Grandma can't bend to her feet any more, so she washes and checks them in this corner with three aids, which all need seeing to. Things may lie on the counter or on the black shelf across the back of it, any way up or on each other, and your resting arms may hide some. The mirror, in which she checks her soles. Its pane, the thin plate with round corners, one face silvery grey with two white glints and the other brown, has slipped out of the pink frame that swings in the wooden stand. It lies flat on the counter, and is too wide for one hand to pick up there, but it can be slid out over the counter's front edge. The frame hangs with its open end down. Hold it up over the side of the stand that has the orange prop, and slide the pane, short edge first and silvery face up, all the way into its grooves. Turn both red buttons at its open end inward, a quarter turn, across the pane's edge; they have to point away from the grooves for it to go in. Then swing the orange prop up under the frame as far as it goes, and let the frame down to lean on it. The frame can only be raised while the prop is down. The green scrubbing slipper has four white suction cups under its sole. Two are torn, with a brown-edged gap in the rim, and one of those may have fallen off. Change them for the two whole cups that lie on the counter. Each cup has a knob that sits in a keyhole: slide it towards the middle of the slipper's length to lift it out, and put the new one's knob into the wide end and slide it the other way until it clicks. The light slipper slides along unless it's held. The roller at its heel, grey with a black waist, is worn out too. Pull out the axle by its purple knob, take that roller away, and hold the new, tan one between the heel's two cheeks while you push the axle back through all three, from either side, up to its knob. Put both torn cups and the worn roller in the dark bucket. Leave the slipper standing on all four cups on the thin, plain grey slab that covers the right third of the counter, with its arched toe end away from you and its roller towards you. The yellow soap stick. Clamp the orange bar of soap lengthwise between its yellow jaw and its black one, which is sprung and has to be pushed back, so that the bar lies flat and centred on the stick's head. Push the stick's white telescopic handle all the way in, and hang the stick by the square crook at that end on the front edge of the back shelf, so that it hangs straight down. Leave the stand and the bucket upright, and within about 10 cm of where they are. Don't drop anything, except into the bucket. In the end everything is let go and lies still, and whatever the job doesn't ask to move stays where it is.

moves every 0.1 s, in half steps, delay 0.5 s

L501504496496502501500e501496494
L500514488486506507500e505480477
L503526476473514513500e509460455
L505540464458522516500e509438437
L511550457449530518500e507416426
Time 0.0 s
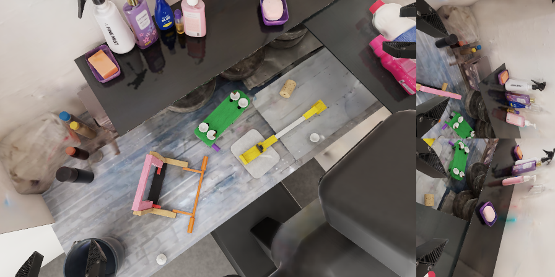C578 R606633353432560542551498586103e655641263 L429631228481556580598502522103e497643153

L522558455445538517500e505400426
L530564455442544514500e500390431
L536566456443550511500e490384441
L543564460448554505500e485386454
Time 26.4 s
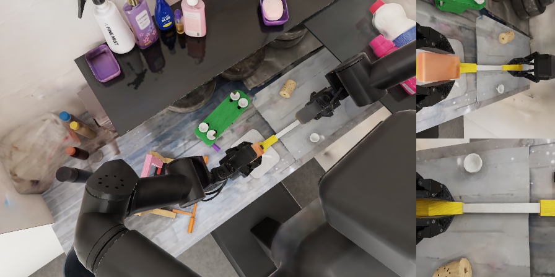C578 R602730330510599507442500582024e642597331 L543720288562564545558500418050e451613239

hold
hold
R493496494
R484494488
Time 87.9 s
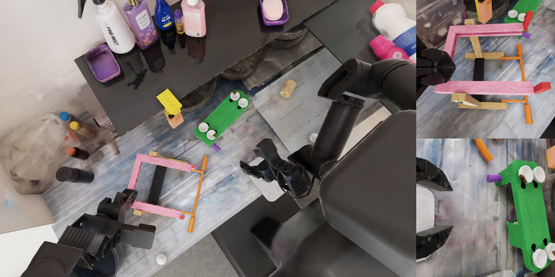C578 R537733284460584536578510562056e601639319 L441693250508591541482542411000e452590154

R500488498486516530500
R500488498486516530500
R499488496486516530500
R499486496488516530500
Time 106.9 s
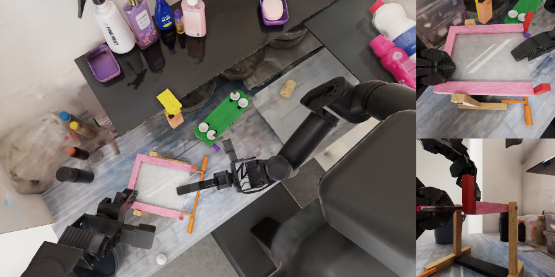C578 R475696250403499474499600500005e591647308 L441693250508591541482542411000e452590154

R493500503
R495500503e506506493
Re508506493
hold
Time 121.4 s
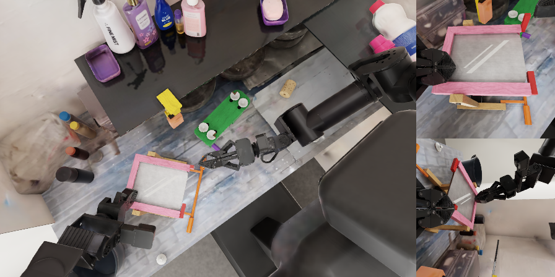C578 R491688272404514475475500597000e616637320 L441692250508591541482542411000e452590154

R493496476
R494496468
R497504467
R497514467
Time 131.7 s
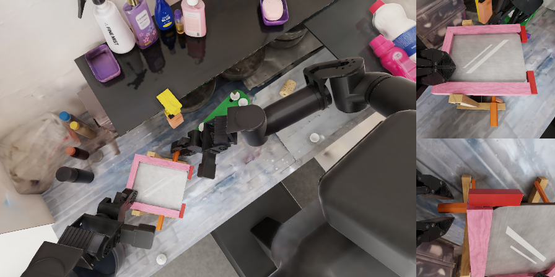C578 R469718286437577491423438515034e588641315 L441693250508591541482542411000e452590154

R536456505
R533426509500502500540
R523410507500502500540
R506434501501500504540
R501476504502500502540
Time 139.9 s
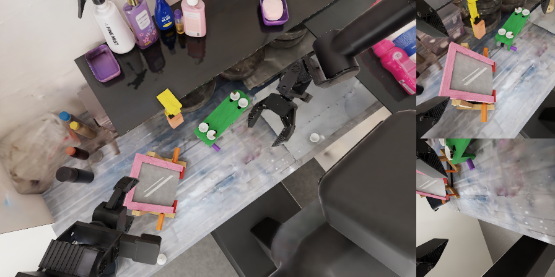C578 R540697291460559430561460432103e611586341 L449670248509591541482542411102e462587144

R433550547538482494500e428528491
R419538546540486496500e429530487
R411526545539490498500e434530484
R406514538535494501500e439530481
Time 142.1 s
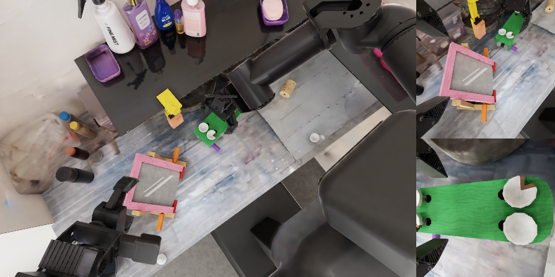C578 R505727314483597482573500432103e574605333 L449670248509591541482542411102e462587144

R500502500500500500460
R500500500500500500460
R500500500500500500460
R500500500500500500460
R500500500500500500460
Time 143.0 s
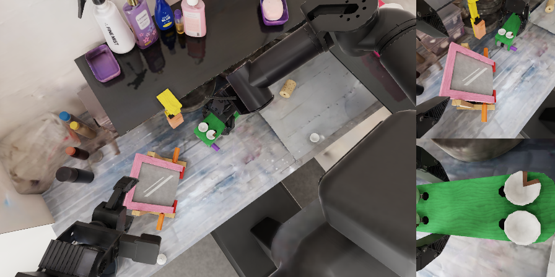C578 R504728314483597482573500431084e574606332 L449670248509591541482542411102e462587144

R506464479
R497484495
R495496505
R495496503
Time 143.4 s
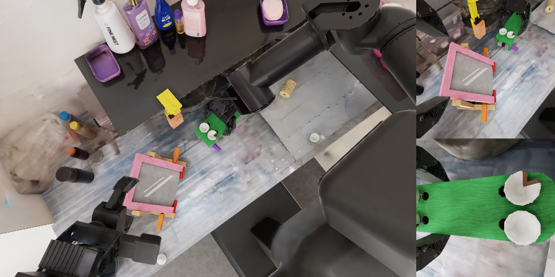C578 R506726313484597483572499431084e575605333 L449670248509591541482542411102e462587144

R496496501
R496496501
R496496501
R496496501
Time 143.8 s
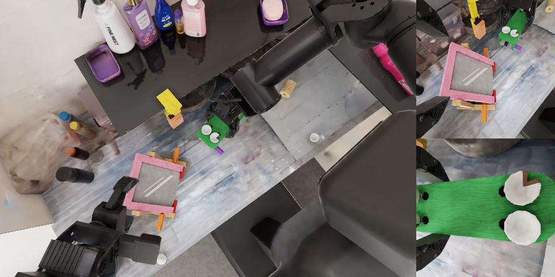C578 R508722309484597482573499431084e576602335 L449670248509591541482542411102e462587144

R498498502
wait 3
R500504449500492500490e485506493
R512512343498474500490e453522472
R535512252494456499490e428534454
R547506277492458498490e438532456
R531502392496480497490e470518475
R512504480
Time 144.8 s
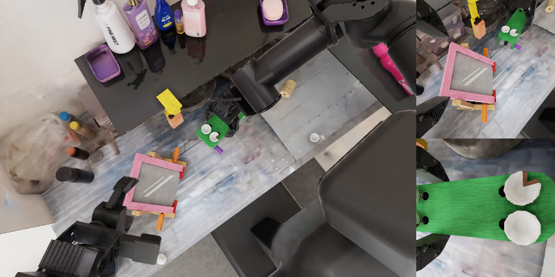C578 R507721309483597483573501432084e575603334 L449670248509591541482542411102e462587144

hold
hold
hold
hold
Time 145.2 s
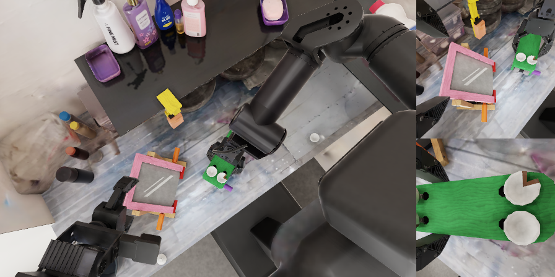C578 R512722273488597478586499450084e566607328 L449670248509591541482542411102e462587144

R500504500
R500508500
R500510500
R503510496e513522499
R503508496e516526499
R505508495
R503506495
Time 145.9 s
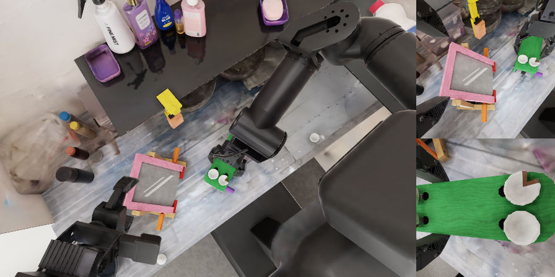C578 R513723272488597478587499450084e565608327 L449670248509591541482542411102e462587144

R502506498
R502506498
R502506498e515520499
R502506498e516524499
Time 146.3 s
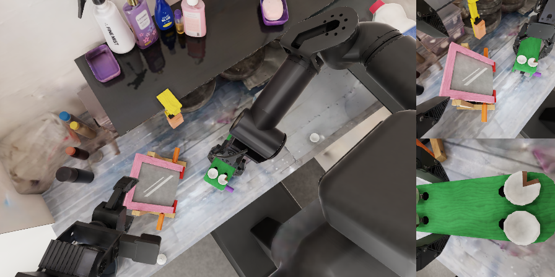C578 R513725272488597479587499450084e567611327 L449670248509591541482542411102e462587144

R503504495
R504504493
R500504498
R500506498
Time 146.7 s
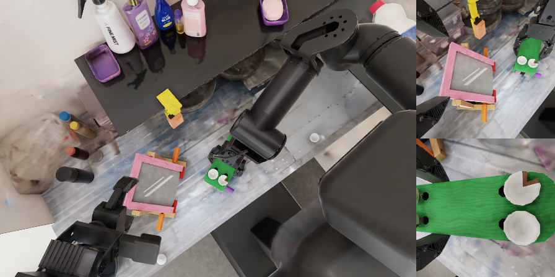C578 R513726272488597478587499450084e567612327 L449670248509591541482542411102e462587144

R500506498e511516498
R503506496e513518499
R505504495
R503502496498500500520
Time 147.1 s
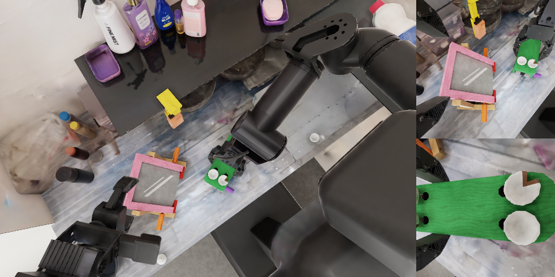C578 R513727272488597478587499450084e569615326 L449670248509591541482542411102e462587144

R500500498498500500520
R500500498500500500518
R502500500500500500510
hold
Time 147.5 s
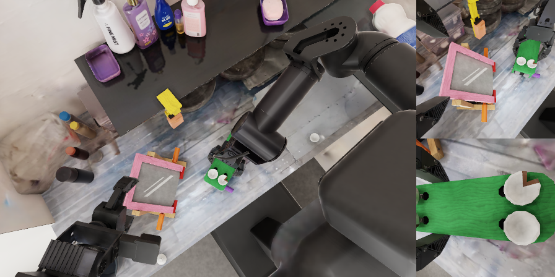C578 R513728272488597478587499450084e570617326 L449670248509591541482542411102e462587144

hold
hold
hold
hold
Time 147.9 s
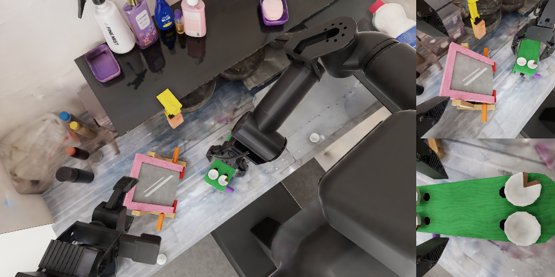C578 R513728272488597478587499450102e571617326 L449670248509591541482542411102e462587144

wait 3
R506500509493500503500
R512500519488500508500
R518502532486500509500
R518500530486500507500
R513500525491502504500
R512500523491502506500
R514500523486500509500
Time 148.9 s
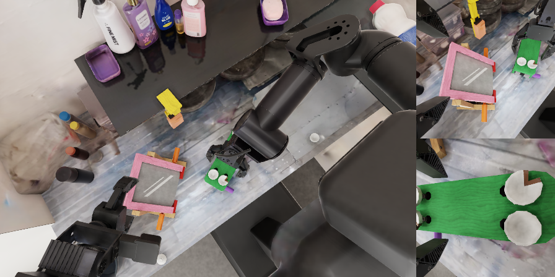C578 R513727272486596474587499450103e573617328 L449670248509591541482542411102e462587144

R520502533486502507500
R517502534486502507500
R511502525491502506500
R513504525491502506500
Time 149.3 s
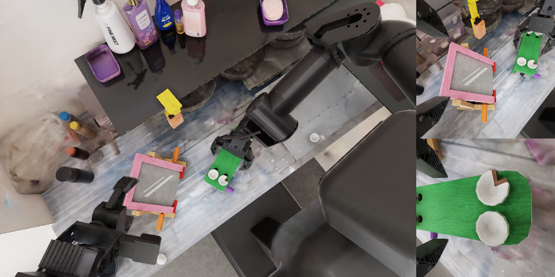C578 R516727277481592465587499451103e583615333 L449670248509591541482542411102e462587144

R514500519486500507500
R518504532484502507500
R518504530484502507500
R515506524491502506500
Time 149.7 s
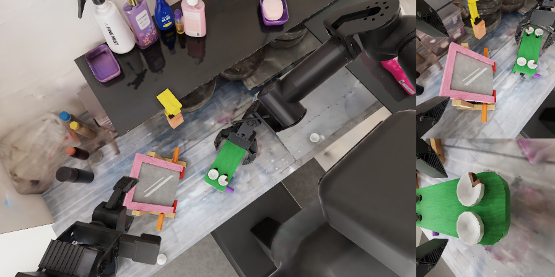C578 R518726282476587456587500451103e593614335 L449670248509591541482542411102e462587144

R512504521491502506500
R510502519489502506500
R513504527491504506500
R510502520491502506500
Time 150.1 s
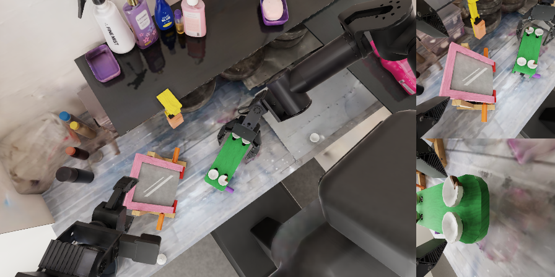C578 R521726286471580447587500451103e600615336 L449670248509591541482542411102e462587144

R510502519491500504500
R507502518491502504500
R505502515493502503500
R506504511495502503500
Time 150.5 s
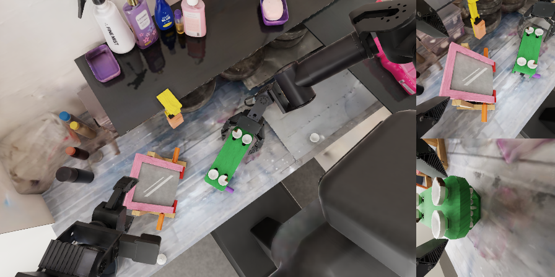C578 R523726290467574442587500451103e605616335 L449670248509591541482542411102e462587144

R504502511495502505500
R506502511495502503500
R506502511496500501500
R502500509495500503500
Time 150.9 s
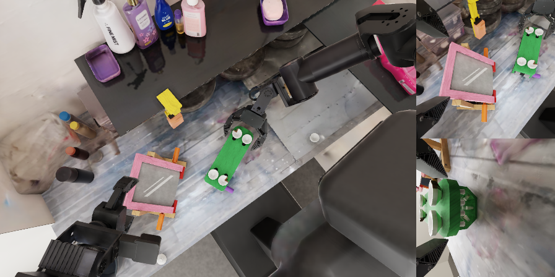C578 R525725293464569437587500450103e607618334 L449670248509591541482542411102e462587144

R502502509495502503500
R503502507
R501502506496500501500
R499500506
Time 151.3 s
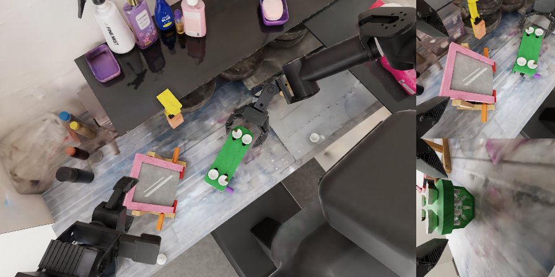C578 R526726295462566435587500450103e608620333 L449670248509591541482542411102e462587144

R501502506498502502500
R501500504497500504500
R501502504
R501502504498502502500
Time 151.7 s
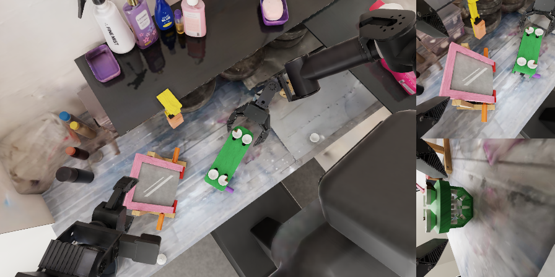C578 R527725296461563433587500450103e608621333 L449670248509591541482542411102e462587144

R500500502
R501502504496500501500
R501500506
R501502506
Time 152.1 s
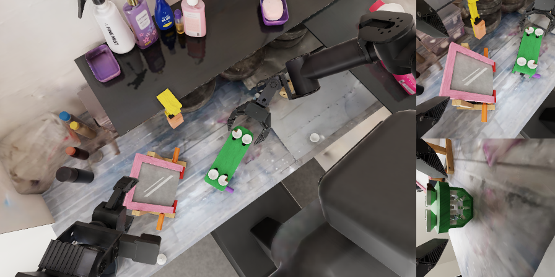C578 R528725297460561431587500450103e608623332 L449670248509591541482542411102e462587144

R499500504498502502500
R499500504
hold
R498500500498500502460
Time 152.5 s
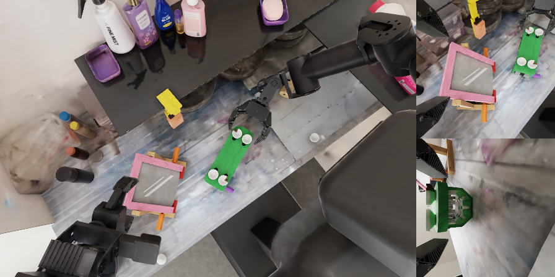C578 R528725298460559430587500450103e608624331 L449670248509591541482542411102e462587144

R498500500498500502460
R498502500500500500460
R498500500500500500460
R498500500500500500460
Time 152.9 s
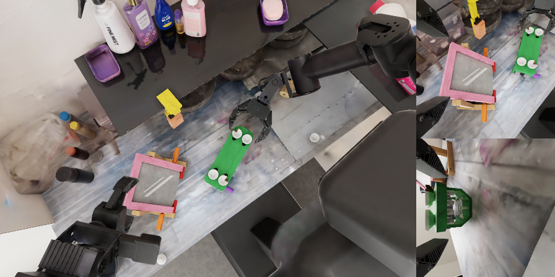C578 R529725299459558430586500450103e608624331 L449670248509591541482542411102e462587144

R498500500500500500460
hold
hold
hold
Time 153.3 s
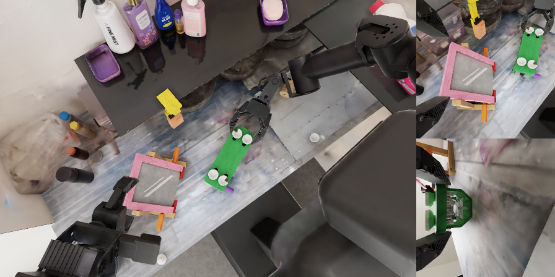C578 R529725299459557429586500450084e608625331 L449670248509591541482542411102e462587144

hold
L502504502498500502500e497500504
L507518508493502503500e485502515
L517538516487506503500e464504533
L530558521481510504500e448508553
L546570526476514505500e438514571
L561578531474518507500e433522588
L577582534474520507500e433532605
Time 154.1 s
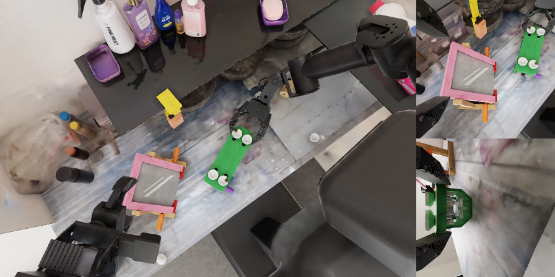C578 R529725299459557429587500450084e608625331 L448670248508591540482541411102e460587146

L595582532476520507500e441542614
L612578530478522506500e452550623
L627568527481522504500e465558630
L634558522483520505500e478566632
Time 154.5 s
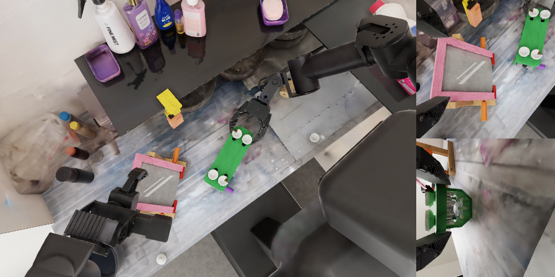C578 R529725299459557429587500450084e608625331 L452682253504596527476527407102e451590156

L644548514485520501500e496570628
L648536506488518498500e508568618
L641524499493516496500e519564604
L630516494495514495500e526558589
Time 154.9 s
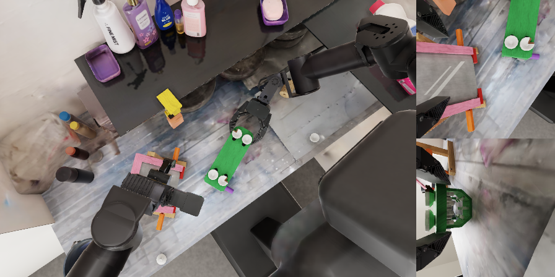C578 R529725299459557429587500450084e608625331 L468697259499599511465510407102e441598178

L611508488495510495500e528550571
L586504489495508495500e526538552
L557502489497506495500e516522532
L526500495e507508514
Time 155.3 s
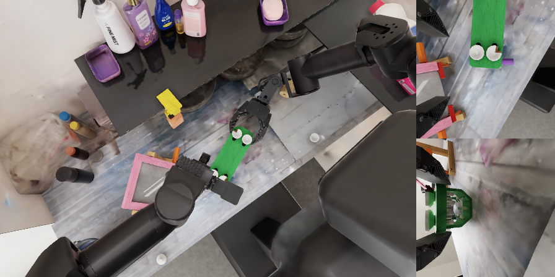C578 R529725299459557429587500450084e608625331 L492705262497600503456501410102e440610201

L509500496
L504500499
L504500499
L504500499
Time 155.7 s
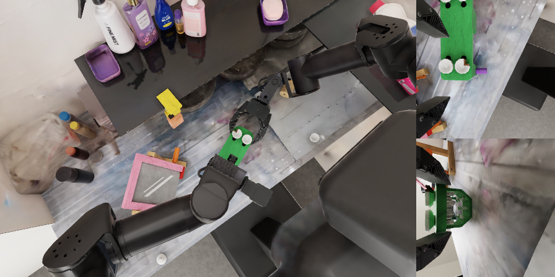C578 R529725299459557429587500450084e608625331 L511707261499600500451500413102e444618214

L505500497
L505500497
L502500498
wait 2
L502522500e504508499
L500566500e512522500
L497580495e514526501
L498548489e508516500
L501514494
hold
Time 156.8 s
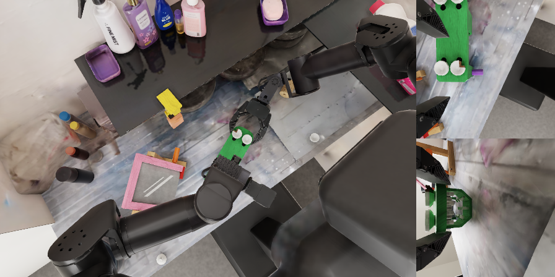C578 R529725299459557429587500450084e608625331 L513707261500600500450500413102e445620216

hold
hold
L502500500500500500460
L502500500500500500460
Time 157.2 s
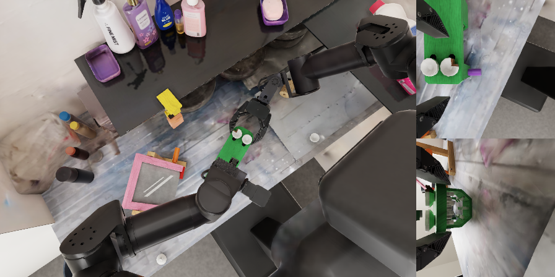C578 R529725299459557429587500450084e608625331 L512718260500600499450499413102e447623216

L500500500500500500460
L498500500500500500460
L498500500500500500460
L498500500500498500460
L498500500500498500460
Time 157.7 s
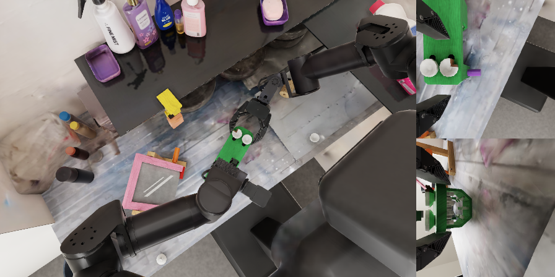C578 R529725299459557429587500450084e608625331 L512718261500600500450500414090e447623216

L498500500500500500464
L498500500500500500464
L498500502500500500464
L499500506
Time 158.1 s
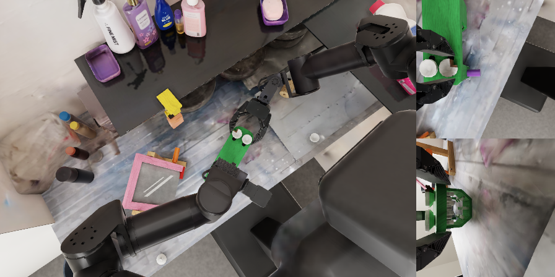C578 R529725299459557429587500450084e608625331 L513718261500600500450500414040e447623216

L502500509
L505500513
L507500518
L508500520
L508500520
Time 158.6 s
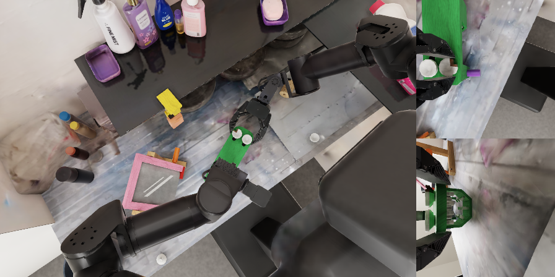C578 R529725299459557429587500450084e608625331 L513718261500600500450500414036e447623216

L507500516
L506500511
L505500507
hold
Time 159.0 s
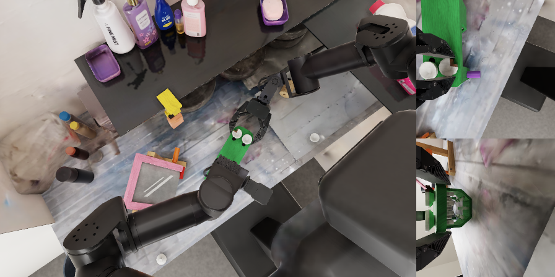C578 R529725299459557429587500450084e608625331 L514718262500600499449499414036e448624218

hold
hold
hold
L500496502
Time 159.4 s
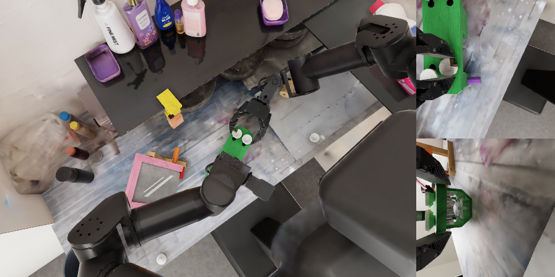C578 R529725299459557429586500450084e608625331 L515718265500600500449500414036e449625220

L500490502
L500486502
L500484502
L500478502
L500474502
L500482502
L498492502
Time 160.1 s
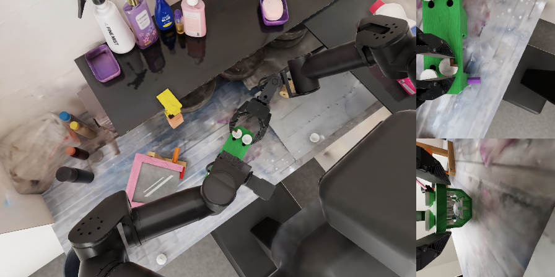C578 R529725299459557429586500450084e608625331 L515717265500600499449500414036e449624221

L496496501
L498498502
L498498500
hold
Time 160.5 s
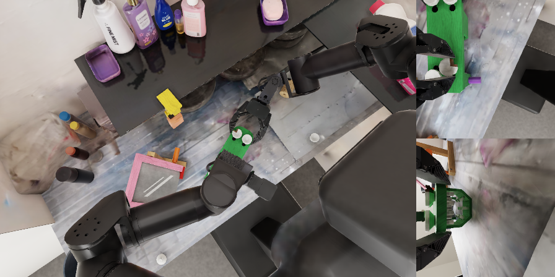C578 R529725299459557429586500450084e608625331 L516714265500600500449500414036e448623221

hold
L498474500
L498448500
L473430480505498485490
L446426454510498469490
L419424440511494468490
L414422443511492468490
L413422447511492468490
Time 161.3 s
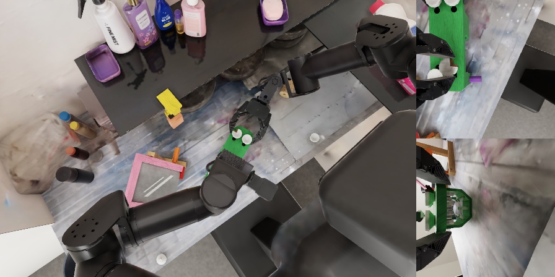C578 R529725299459557429586500450084e608625331 L515710265500600499449499414036e447621218

L409426448512492470490
L409428448512492470490
L411428445511492468490
L413428447511492468490
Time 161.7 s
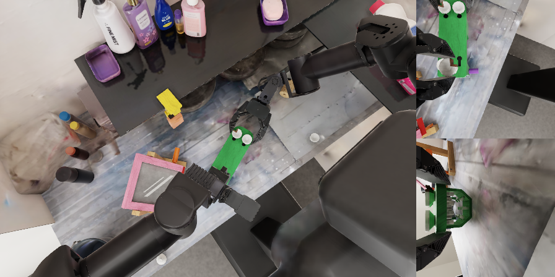C578 R529725299459557429586500450084e608625331 L509696255523597504449516415036e440606192

L415430446511492468490
L445462470506494483490
L473492492
hold
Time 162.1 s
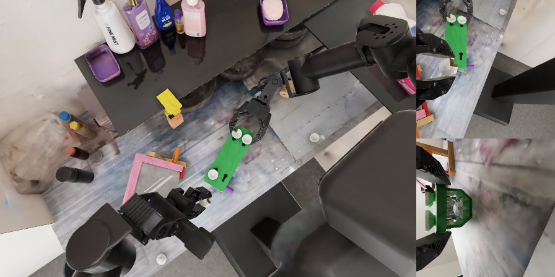C578 R529725299459557429586500450084e608625331 L496680243547587511456535417036e446592163

hold
hold
L456524495496490511490e506498493
L344584463480464537490e517496479
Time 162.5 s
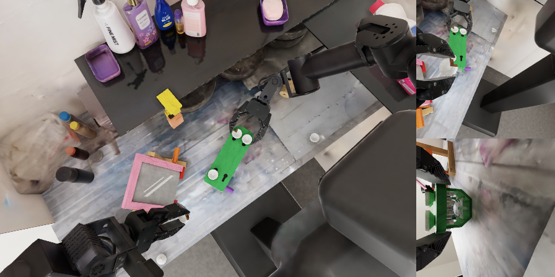C578 R529725299459557429586500450084e608625331 L483669234561577518466546418036e451589155

L220630401462436564490e530496463
L303582418473454543490e524498472
L297562374470450545490e527500471
L264562320462442555490e531502470
L338536356472458535490e523502476
L425512417487478516490e513502488
